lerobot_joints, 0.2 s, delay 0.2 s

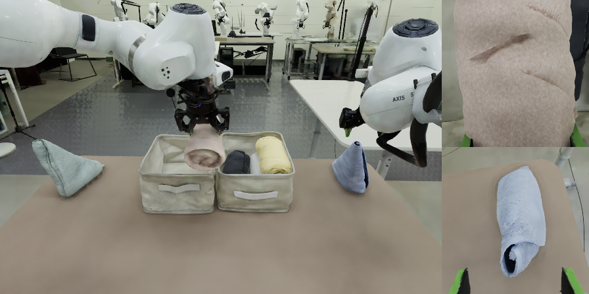R joints 8 -17 -6 -135 -24 146 29, 572 -429 227, 50 -19 -84, -20 -97 10, 79. L joints 17 14 -60 -102 26 122 -52, 547 21 218, 32 -5 -95, -1 -100 5, 69. Camera -111 -30 556, 87 1 -49, 2 -100 1
{"right_j1.pos": 7.6, "right_j2.pos": -16.8, "right_j3.pos": -6.1, "right_j4.pos": -134.7, "right_j5.pos": -24.0, "right_j6.pos": 145.6, "right_j7.pos": 28.6, "right_grip.pos": 91, "left_j1.pos": 17.4, "left_j2.pos": 13.8, "left_j3.pos": -60.2, "left_j4.pos": -101.6, "left_j5.pos": 25.8, "left_j6.pos": 122.4, "left_j7.pos": -52.1, "left_grip.pos": 79}

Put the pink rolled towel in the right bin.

{"right_j1.pos": 7.5, "right_j2.pos": -16.7, "right_j3.pos": -6.0, "right_j4.pos": -134.6, "right_j5.pos": -24.0, "right_j6.pos": 145.5, "right_j7.pos": 28.6, "right_grip.pos": 92, "left_j1.pos": -6.4, "left_j2.pos": 37.5, "left_j3.pos": -50.7, "left_j4.pos": -72.1, "left_j5.pos": 42.3, "left_j6.pos": 110.6, "left_j7.pos": -57.8, "left_grip.pos": 33}
